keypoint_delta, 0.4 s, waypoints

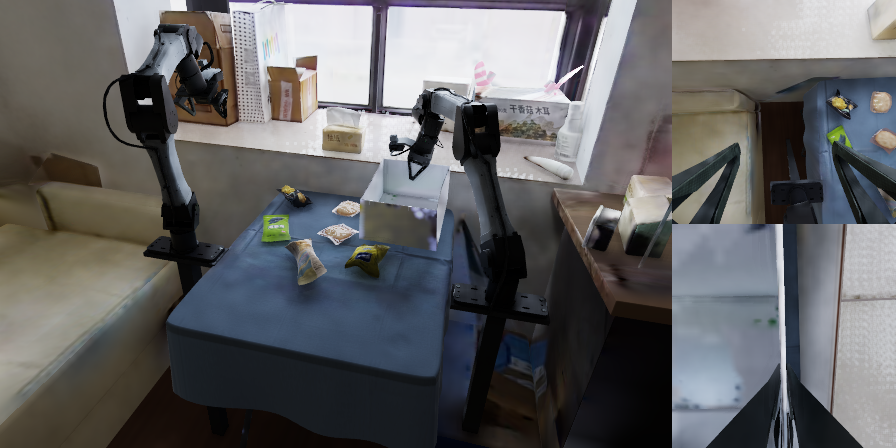R 235 559 1278, -24 97 7, 30 1 95, 5. L -367 370 1294, 14 89 43, 96 -1 -29, 98. Camera 671, 0 50 87, 100 0 0

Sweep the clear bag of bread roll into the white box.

R576502473502501504500501495 L535519489455508483580504478
